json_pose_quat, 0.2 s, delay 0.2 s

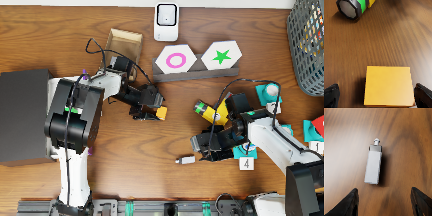R 178 -101 60, -17 62 -77, 96 27 0, 49. L 328 30 20, -19 -80 -57, -97 24 -1, 71. Camera 26 34 900, 33 -2 -94, 0 -100 2
{"right": {"position": [0.178, -0.101, 0.060], "rotation": [0.272, -0.568, -0.749, -0.207], "gripper": 0.049}, "left": {"position": [0.328, 0.030, 0.020], "rotation": [0.362, 0.544, -0.699, 0.290], "gripper": 0.071}}

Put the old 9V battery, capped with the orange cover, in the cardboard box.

{"right": {"gripper": 0.050}, "left": {"position": [0.317, 0.027, 0.015], "rotation": [0.372, 0.545, -0.697, 0.282], "gripper": 0.072}}
